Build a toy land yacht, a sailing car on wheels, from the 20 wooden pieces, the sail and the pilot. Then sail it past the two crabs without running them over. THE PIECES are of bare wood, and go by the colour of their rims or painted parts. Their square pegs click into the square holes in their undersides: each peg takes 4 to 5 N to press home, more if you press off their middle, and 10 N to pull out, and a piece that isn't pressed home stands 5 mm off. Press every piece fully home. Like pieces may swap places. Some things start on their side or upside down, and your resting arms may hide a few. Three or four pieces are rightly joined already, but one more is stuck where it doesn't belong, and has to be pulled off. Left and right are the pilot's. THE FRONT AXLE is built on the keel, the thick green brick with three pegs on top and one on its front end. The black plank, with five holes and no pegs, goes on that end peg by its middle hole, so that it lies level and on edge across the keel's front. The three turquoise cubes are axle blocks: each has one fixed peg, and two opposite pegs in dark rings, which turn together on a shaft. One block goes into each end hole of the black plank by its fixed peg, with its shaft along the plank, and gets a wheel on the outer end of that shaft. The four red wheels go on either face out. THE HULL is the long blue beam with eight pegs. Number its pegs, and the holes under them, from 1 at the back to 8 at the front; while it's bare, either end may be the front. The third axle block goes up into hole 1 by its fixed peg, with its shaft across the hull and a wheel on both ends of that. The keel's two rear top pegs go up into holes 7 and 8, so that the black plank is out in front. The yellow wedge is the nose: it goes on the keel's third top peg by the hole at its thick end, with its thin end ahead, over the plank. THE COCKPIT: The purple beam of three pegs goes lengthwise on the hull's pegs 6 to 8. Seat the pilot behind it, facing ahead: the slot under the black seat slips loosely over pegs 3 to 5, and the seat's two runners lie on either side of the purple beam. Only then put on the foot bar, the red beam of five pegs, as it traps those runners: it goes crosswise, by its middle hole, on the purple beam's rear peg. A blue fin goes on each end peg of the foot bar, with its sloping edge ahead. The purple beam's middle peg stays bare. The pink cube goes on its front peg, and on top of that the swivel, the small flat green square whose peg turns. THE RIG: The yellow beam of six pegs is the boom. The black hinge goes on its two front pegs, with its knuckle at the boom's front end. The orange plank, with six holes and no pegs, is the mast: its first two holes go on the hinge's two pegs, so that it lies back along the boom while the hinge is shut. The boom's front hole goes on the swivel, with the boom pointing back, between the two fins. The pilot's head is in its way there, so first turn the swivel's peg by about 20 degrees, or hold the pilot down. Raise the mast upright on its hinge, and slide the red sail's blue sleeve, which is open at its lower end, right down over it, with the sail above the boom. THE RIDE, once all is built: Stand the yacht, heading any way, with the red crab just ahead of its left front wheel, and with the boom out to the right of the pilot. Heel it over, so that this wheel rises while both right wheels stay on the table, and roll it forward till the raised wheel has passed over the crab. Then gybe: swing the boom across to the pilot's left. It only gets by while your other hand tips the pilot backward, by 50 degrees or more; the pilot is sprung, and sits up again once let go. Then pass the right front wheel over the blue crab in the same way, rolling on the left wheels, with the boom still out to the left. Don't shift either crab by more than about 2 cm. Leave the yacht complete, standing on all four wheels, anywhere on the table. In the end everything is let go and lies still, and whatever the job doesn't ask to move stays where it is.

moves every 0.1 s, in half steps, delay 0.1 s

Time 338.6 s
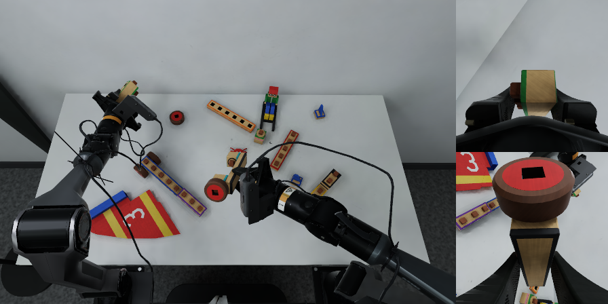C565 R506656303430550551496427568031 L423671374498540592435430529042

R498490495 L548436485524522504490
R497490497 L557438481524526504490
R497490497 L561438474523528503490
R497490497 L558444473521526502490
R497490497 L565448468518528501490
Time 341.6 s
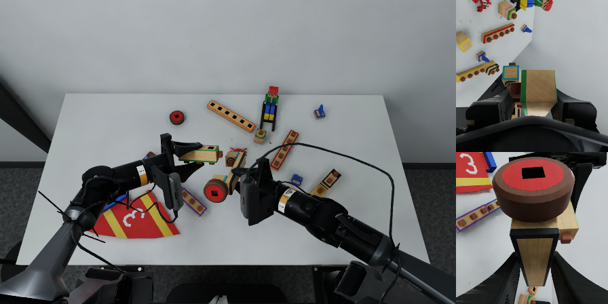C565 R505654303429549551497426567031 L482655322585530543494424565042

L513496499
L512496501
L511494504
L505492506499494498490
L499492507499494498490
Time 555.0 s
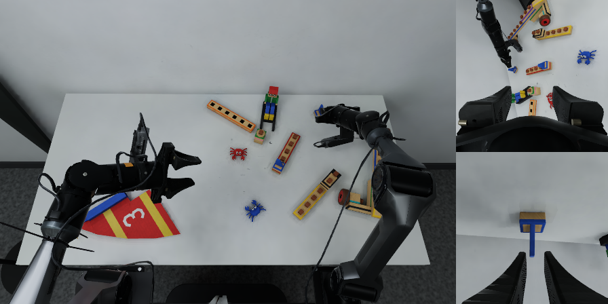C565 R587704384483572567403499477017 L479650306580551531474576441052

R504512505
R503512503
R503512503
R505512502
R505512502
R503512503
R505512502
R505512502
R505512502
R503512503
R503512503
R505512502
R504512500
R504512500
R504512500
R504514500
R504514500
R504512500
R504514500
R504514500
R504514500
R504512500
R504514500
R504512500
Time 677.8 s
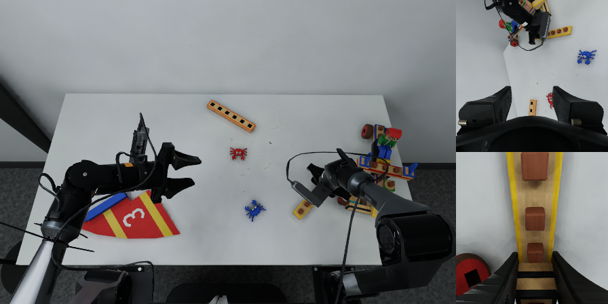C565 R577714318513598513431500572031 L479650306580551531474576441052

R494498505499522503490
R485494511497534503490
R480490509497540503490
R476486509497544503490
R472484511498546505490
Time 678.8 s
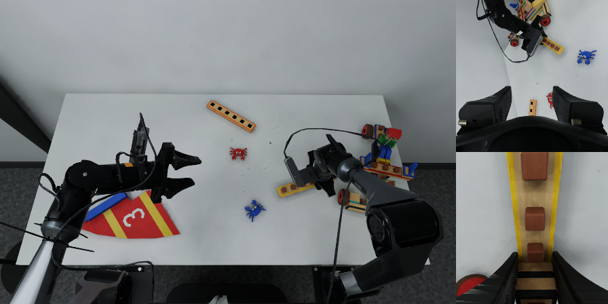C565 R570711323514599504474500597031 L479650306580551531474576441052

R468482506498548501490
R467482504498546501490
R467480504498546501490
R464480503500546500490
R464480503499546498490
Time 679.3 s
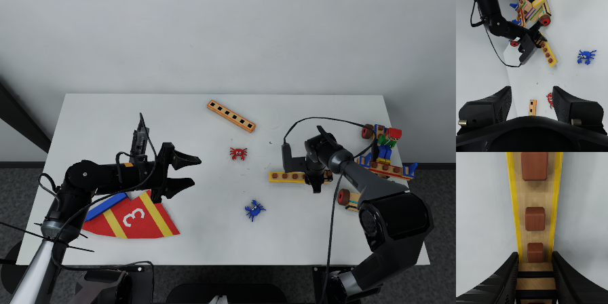C565 R564709325514599498507501600031 L479650306580551531474576441052

R463480501499546498490
R465478501499546498490
R464480499499544498490
R466484498501542497490
R472504497501532497490
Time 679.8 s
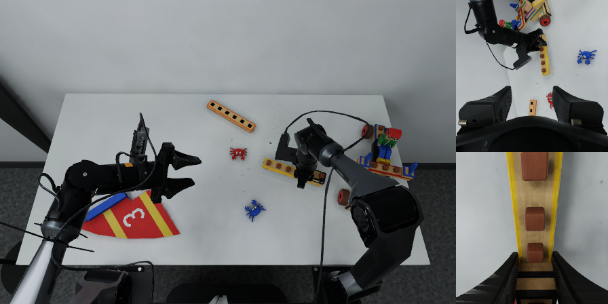C565 R558706326514599493538501593031 L479650306580551531474576441052

R479518498499520498490
R486524498499512498490
R487520501502506499490
R486516504
R489516505
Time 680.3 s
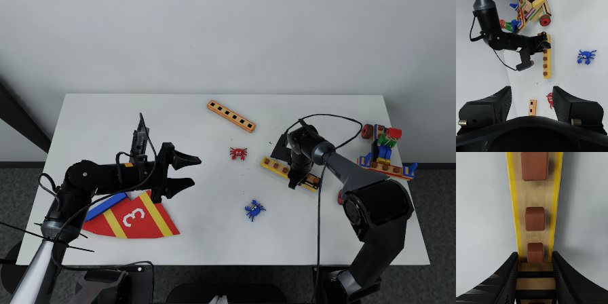C565 R555710325515598489550502586031 L479650306580551531474576441052

R493514503
R494512501
R493512499
R494510501
R494508501
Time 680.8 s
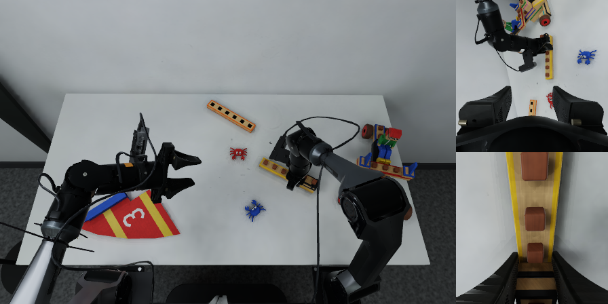C565 R555713325515598489551502586031 L479650306580551531474576441052

R494504501
R496502500
R496502500
R496502500
R496502500
R496502500
R496502500
R496502500
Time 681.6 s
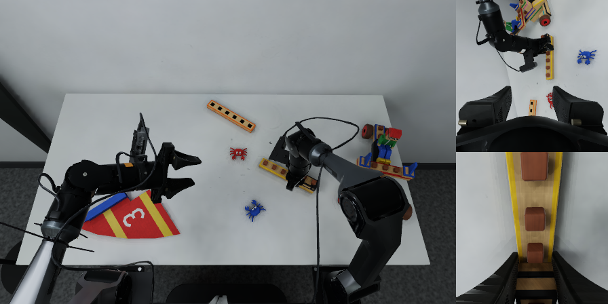C565 R555714326515598489551501586031 L479650306580551531474576441052

R496502500
R496502502
R496502502
R496502500
R496502500
R496502502
R496502500500498500523
R496502502500498500523
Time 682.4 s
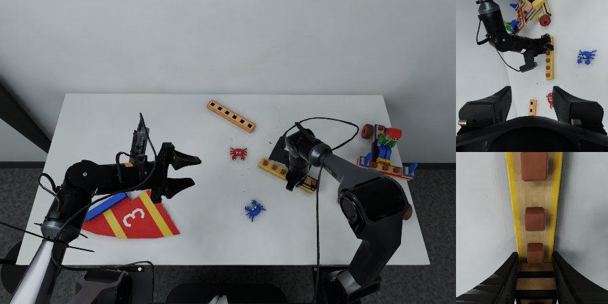C565 R555714325515598490551501586034 L479650306580551531474576441052

R496502502500498500515
hold
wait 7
R492470506501500502500
R483442512
R466434527508500512500
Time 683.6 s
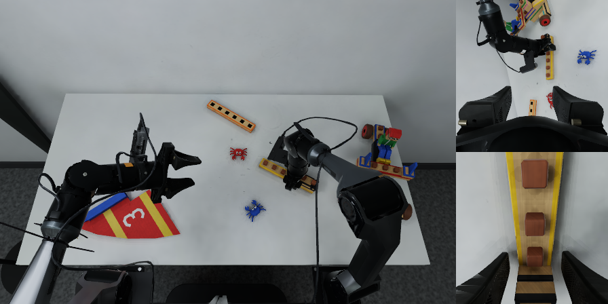C565 R554713327515598491550500586052 L479650306580551531474576441052

R450436536510500522500
R450450534511498524500
R443460539512498527500
R438466543513498529500
R445472543514498526500
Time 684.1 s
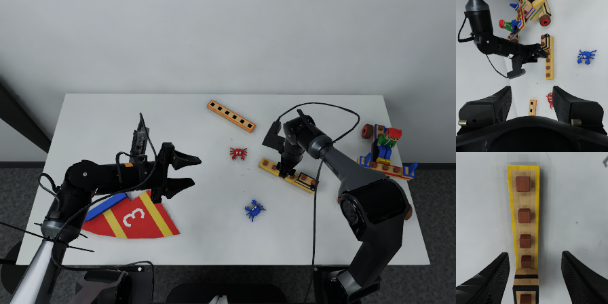C565 R545704334503600498549501587052 L479650306580551531474576441052

R441478549515498528500
R435484556514498531500
R440488552513498529500
R437490555514498531500
R438490561514500531500
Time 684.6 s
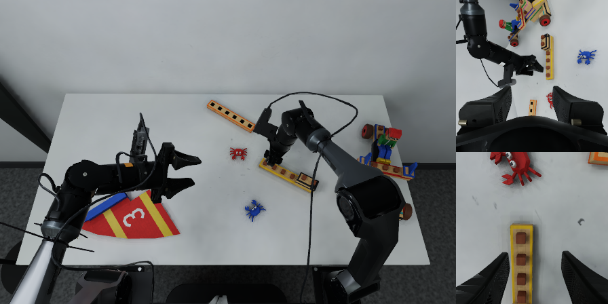C565 R533701343484599506548502588052 L479650306580551531474576441052

R442492561513500529500
R443494563514502531500
R443496568514502531500
R445496567515504528500
R446498571516504530500
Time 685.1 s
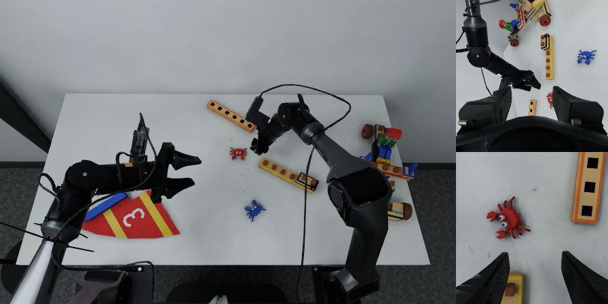C565 R522701354466593514547504588052 L479650306580551531474576441052

R448500574516506530500
R452500573516506530500
R456498577518510529500
R459496583520512530500
R465494578519512527500
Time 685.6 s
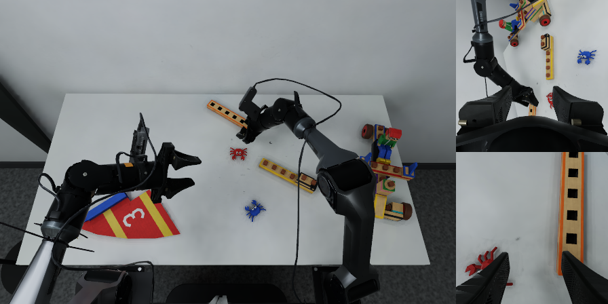C565 R511704367450583524549505587052 L479650306580551531474576441052

R472492574517510523500
R478490567516510521500
R484488560515510518500
R488488547513510514500
R491492537509506509500
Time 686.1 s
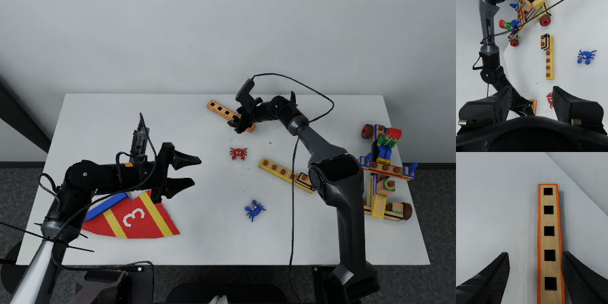C565 R505706379441573534554504584052 L479650306580551531474576441052

R492494530508504507500
R491498524505504506500
R492498521504504505500
R489498520504504505500
R489496520504504505500
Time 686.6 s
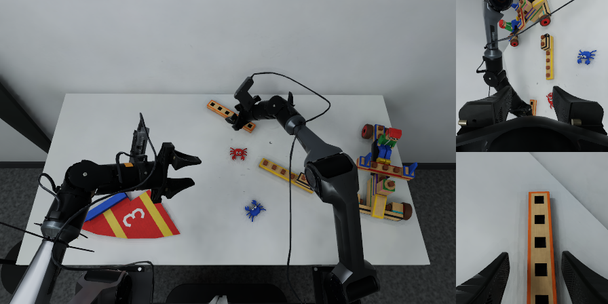C565 R504708383440571537556503583052 L479650306580551531474576441052

R491496519504504505500
R491494515504502505500
R493490510
R495488509
R495486509
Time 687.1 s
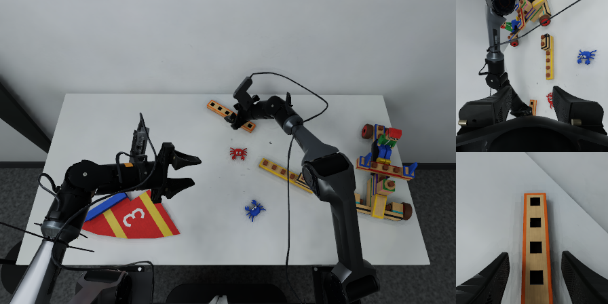C565 R503709385440570538556503583052 L479650306580551531474576441052

R497486508
R496486506
R496488506
R496488506
R496486506
R496486506
R498486505
R498486505
R496486506
R496486506
R498486505
R498486505
R498488505
R498488505
R498486505
R498486505
R498488505
R498488505
R498486505
R498486505
R498488505
R498488505
R498488505
R498488505
R494484507
R490484507
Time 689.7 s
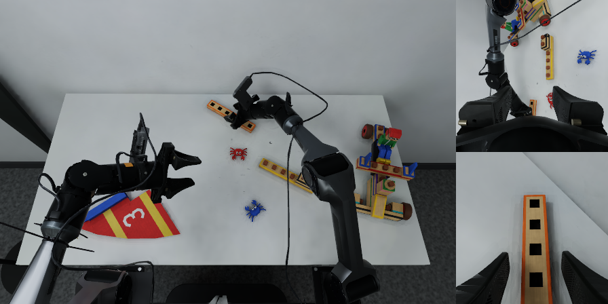C565 R503709386439569539556503583052 L479650306580551531474576441052

R485494511
R482508513
R488514508
R489516505
R490512507
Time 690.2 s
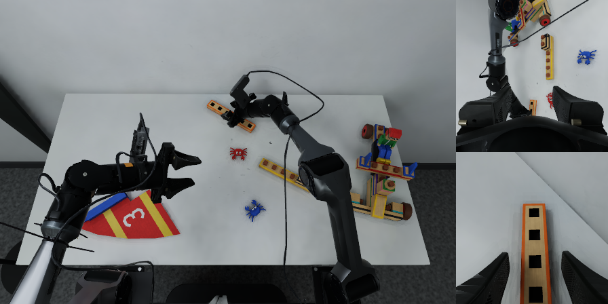C565 R500709387439568540556502583053 L479650306580551531474576441052

R490508507
R490510507
R489510505
R493508503
R494506501
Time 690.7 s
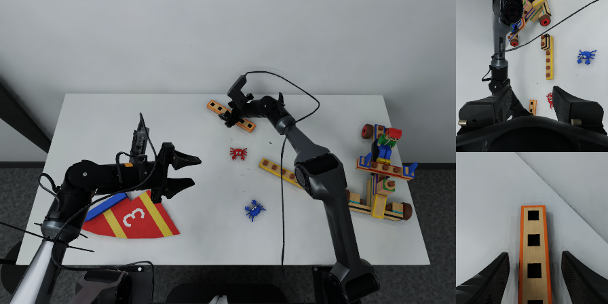C565 R498712389439568541557502582052 L479650306580551531474576441052

R496506502
R496504500
hold
hold
hold
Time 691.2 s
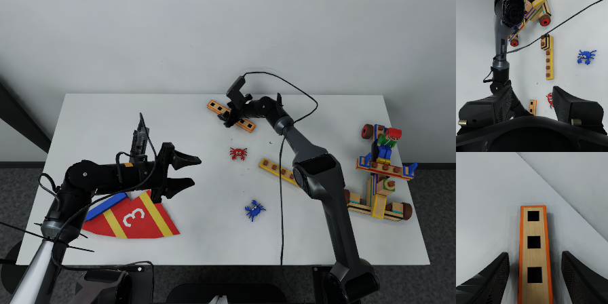C565 R497713390439568541557502582053 L479650306580551531474576441052

hold
hold
R501500497497500499464
R501500497497500499464
R499500498500500500479
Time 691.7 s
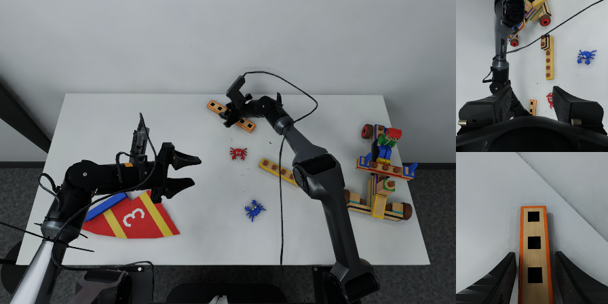C565 R497713389439568540557502582034 L479650306580551531474576441052

R500500500500500500487
R500502500500500500487
R499500498500500500487
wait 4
R498472496499502503490 L500500513503490501500
R496442495 L499500527504480500500
R496436495499504503490 L498502529504478500500
R490418487495508509490 L496500535504474500500
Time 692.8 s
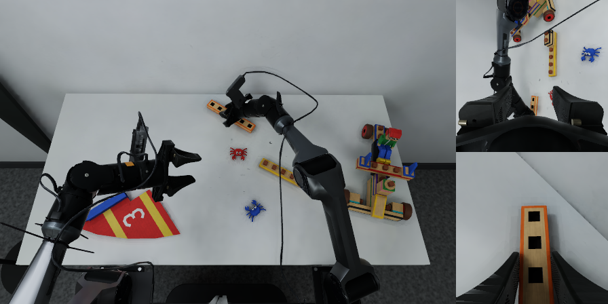C565 R497711389440569539558504582031 L479649308578551536477577440052

R486406480491516515490 L497500537506470499500
R484408474488518517490 L496498539506468499500
R484414465484520518490 L492496541507466497500
R484416459480520520490 L491492544508464494500
R488428464483518516490 L491492537508470494500
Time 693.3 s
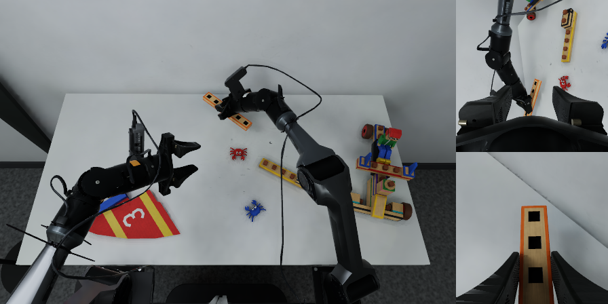C565 R493695384438567541565515574031 L480649315570549552490579439052

R489426461481520517490 L490490535509470491500
R491424456482520519490 L490490535511468491500
R492432459483518516490 L492490530509472491500
R493430455484520518490 L490488531510472489500
R493426451480522520490 L491488528512472488500
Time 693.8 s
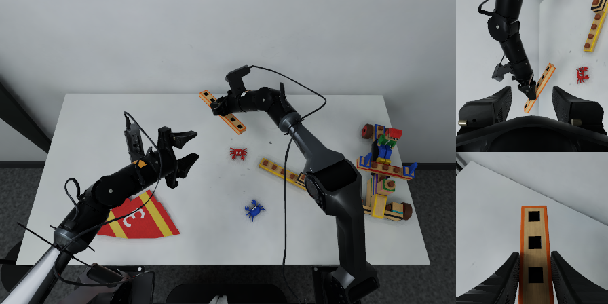C565 R491682376436565541572532562031 L479648322560542568507582443052

R495434456483518516490 L492490526512474488500
R497430455484520518490 L491490524511474486500
R501430449482520519490 L491490524514474487500
R501442453483518516490 L494494520512478488500
R502438451482518519490 L495496518511478486500
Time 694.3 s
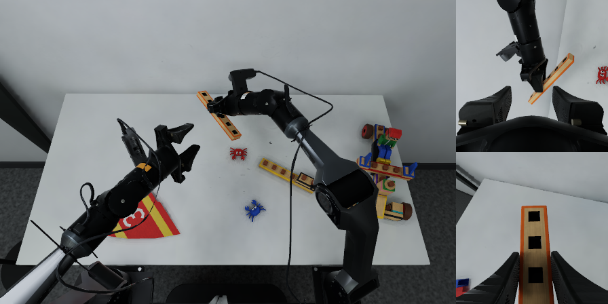C565 R490669367434563541575549546031 L479647326551531580524585452052

R504438446480520520490 L499500516512478483500
R504448452483518516490 L500502513509482487500
R505446447481518517490 L501502511513484485500
R508444441480520518490 L502502505515484484500
R508452450483516516490 L503502503514488487500
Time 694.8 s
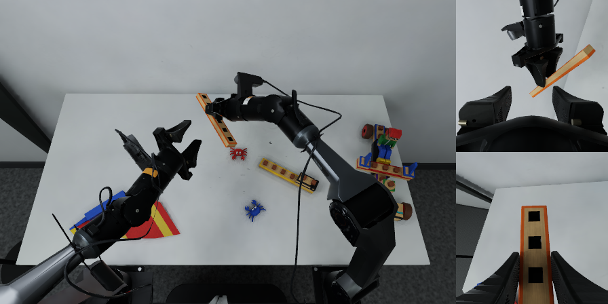C565 R490659357432561541573563528031 L479647329542520588539584462052

R510450445481518517490 L508502498517490488500
R514450439480518518490 L512504492518490485500
R512458449483516516490 L510504493515492489500
R512456444481518517490 L512506488517496488500
R515460442480518518490 L516506482518498487500
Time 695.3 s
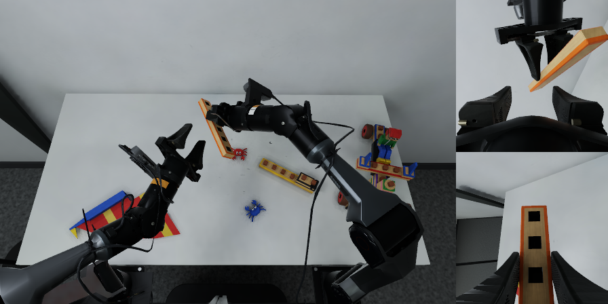C565 R492651346430558541567573509031 L481649328537509593550582472052

R514464449483516516490 L516506482517500488500
R515468456485514516490 L517504479516502491500
R512472459486512513490 L517504479514502492500
R512474464488512512490 L517504479514504492500
R511478471490510511490 L515502484513504494500
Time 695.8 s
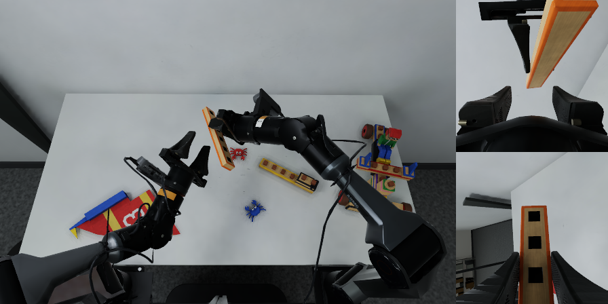C565 R494645336429557541560580493031 L484651325536499593556580479052

R511482475493508508490 L515500495509504496500
R511486480494506507490 L517498503508504498500
R508486483496506506490 L519498507506504499500
R509486485495506504490 L518496510508502498500
R509486485495506504490 L517490512507502497500
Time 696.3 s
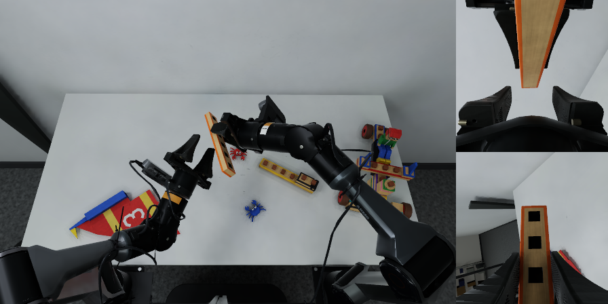C565 R496643332428556541555582485031 L486653324538495592557580481052

R509486485496506506490 L516488515507502497500
R508490488 L512488512507502497500
R506492493 L510490507505502498500
R504492498 L506490504505502498500
R502490499 L503490503
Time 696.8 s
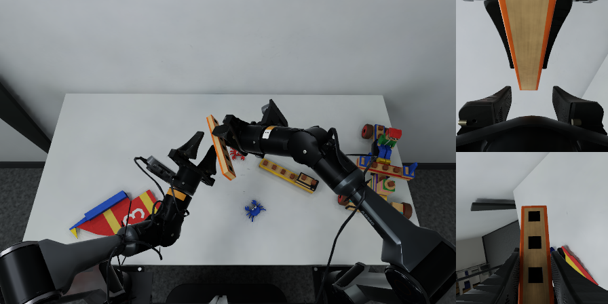C565 R496642329428556541553582481031 L488653326539494592558579481052

R502490499 L503490501
R503490501 L504490500
R504490500 L504490500
R504490500 L504490500
R504490500 L503490501
R503492501 L503490501
R503492503 L504490500
R503492503 L504490500
R503492503 L504490500
R503492503 L503490501
R503492503 L503490501
R503494501 L503492501
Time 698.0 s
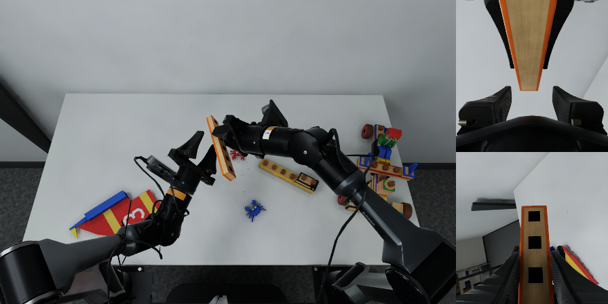C565 R496642329428556541553583481031 L488653327539493592558579481052

R501494502 L503494501
R501496502 L503494501
R502498504 L503494501
R502498504 L503494501
L503492501
L503492501
L503494501
L502494499
L502494499
L502494499
L502494499
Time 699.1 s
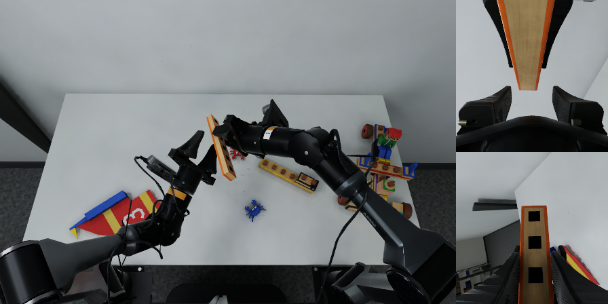C565 R497641329428555542552583481031 L488653327539492592558579482052

L503494501
L501496502
L503496501
L502496499
L506490513
L508486523505500498500
L509488520
